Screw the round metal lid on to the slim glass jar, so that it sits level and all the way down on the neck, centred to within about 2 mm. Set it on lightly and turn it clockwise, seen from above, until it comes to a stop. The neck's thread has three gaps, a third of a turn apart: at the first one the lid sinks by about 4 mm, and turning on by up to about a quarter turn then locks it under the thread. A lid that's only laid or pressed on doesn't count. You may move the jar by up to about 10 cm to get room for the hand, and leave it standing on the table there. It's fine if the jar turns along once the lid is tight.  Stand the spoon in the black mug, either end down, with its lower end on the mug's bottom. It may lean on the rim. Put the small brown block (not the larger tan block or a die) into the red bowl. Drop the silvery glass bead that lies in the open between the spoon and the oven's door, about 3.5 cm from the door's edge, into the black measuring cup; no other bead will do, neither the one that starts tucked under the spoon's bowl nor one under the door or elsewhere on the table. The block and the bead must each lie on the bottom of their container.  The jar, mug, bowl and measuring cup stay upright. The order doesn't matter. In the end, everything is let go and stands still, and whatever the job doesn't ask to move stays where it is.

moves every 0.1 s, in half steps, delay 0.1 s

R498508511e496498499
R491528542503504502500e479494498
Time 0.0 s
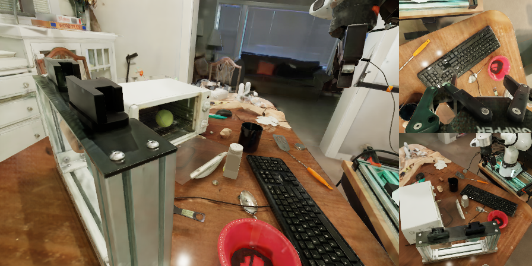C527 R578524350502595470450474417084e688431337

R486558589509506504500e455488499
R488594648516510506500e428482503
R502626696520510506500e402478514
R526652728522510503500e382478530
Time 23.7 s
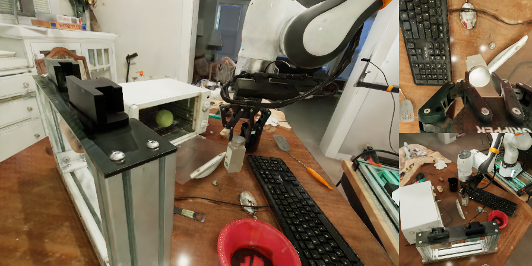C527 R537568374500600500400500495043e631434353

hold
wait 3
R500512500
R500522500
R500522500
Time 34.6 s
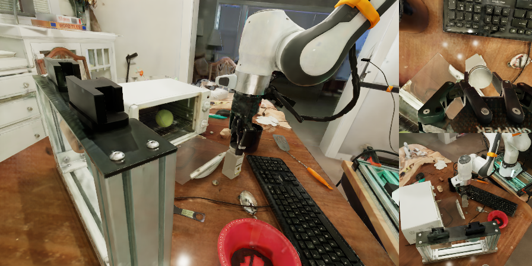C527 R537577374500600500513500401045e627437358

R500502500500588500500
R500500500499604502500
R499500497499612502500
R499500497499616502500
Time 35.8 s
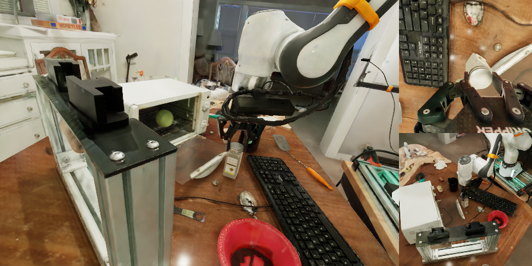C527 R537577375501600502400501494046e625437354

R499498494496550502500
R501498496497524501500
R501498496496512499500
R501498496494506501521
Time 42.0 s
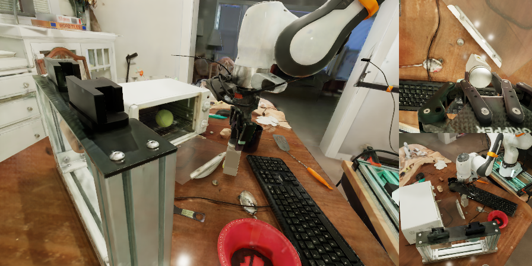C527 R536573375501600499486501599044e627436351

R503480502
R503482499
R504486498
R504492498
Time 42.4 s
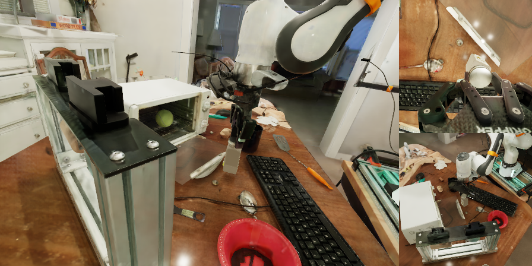C527 R536571375501600499489501599044e627436350

R506498502
R505504503
R505506503
R502504501
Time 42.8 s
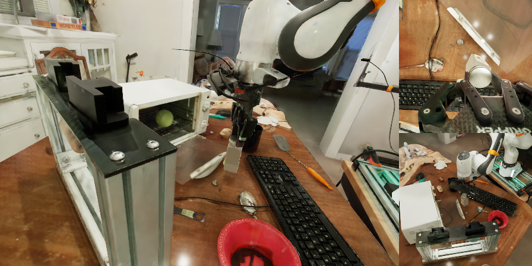C527 R536570375501600499489501599044e629435350

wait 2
R496500502
R496500502
R496500502
R496500502
R496512502
R496524502
R496530502
R494536501
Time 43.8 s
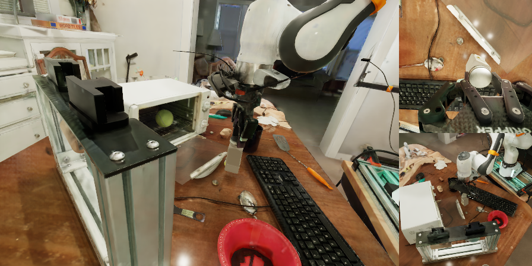C527 R537571375501600500489501599044e628435350

R494534501
R493532500
R491524499
R492518497e482508491
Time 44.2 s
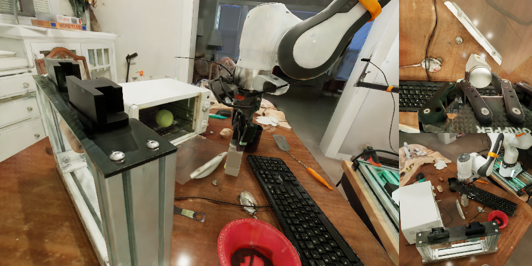C527 R537574375501600500489500599044e627436350

R492514497e485508490
R491512496
R491512496
R492512497
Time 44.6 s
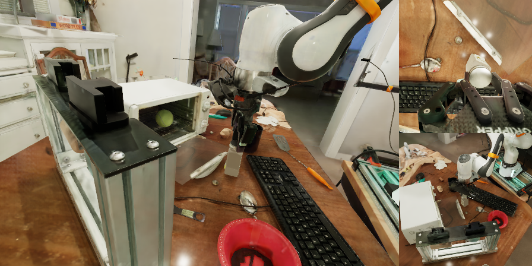C527 R537575375502600501489499599044e626436349

R493512500499498502517
R494508501500498500517
R496504499500498500517
R496500499500498500511
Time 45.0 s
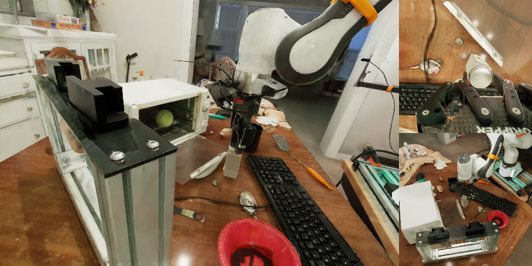C527 R537576375501600500489500599053e625437349

R496470502
R498442503
R509422523500494500486
R524412540499488497486
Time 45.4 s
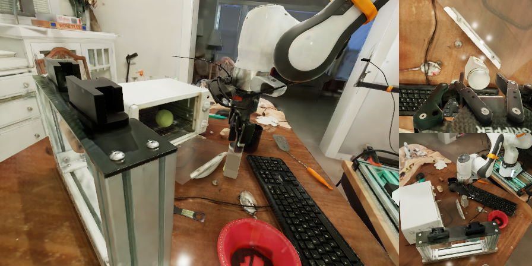C527 R535574376499600500488500599060e626436349

R540432563501476496488
R549456578502468494500
R555482587502462494500
R558498589501460491500
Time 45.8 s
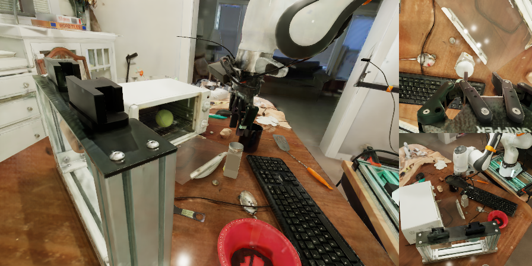C527 R536565384497600500477500597046e631434351

R560506587501458491500
R556508585501458491500
R553510583500458493500
R550514584500458493500
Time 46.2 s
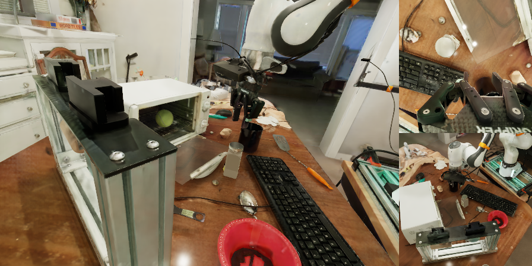C527 R542565398498600500457499590046e632434354

R547514584500458493500
R543514584499458494500
R537514585498458496500
R534514587499458497500
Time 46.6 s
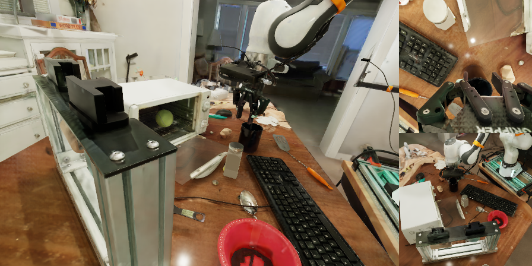C527 R549567411499600501439499579046e632435357

R532514589499460497500
R531516590499460497500
R530516589499460497500
R530518589499458497500
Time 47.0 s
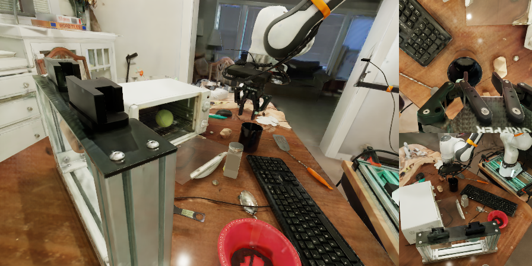C527 R554569424499600501423499564046e630436361

R530518589499458497500
R530518589499460497500
R528518588498460496500
R528518588498460496500
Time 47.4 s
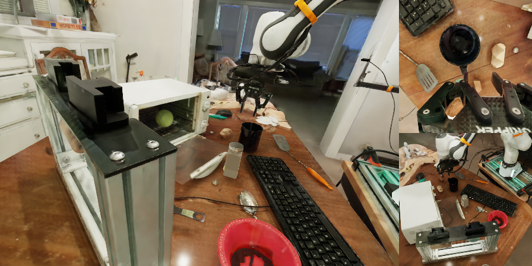C527 R559570437499600502411498546046e627439366

R527526583498458496500
R526534577495460497500
R516530552495472497500
R509540537495482497500
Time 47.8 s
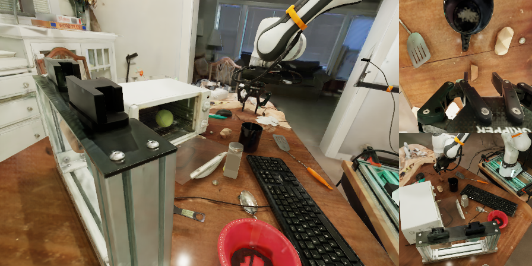C527 R563573450499600503404499527046e625442371

R503546524495490497500
R501548517497494498500
R502540516
R501536513
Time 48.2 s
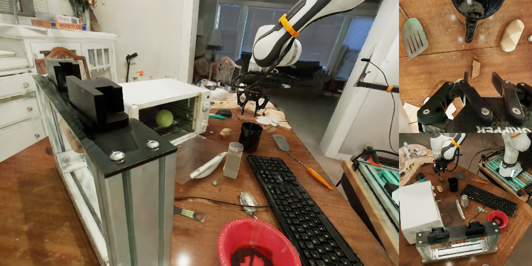C527 R565579454500600502402500521046e622445375

R500532507
R499528504
R498526503
R498524503
